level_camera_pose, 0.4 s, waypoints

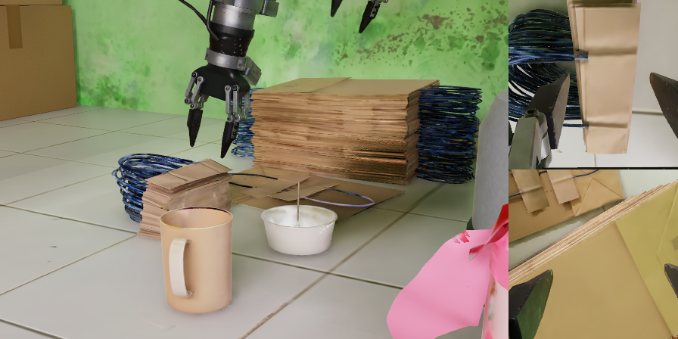R 171 41 1336, -32 93 17, -57 -34 75, 79. L -72 223 1084, -21 98 3, 82 19 -53, 58. Camera 341, 0 23 97, 100 0 0
R543510584468593517443466575079 L482556521479598503582519447058

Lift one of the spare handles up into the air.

R531510588478597511421476557078 L479560518476597502582521447058
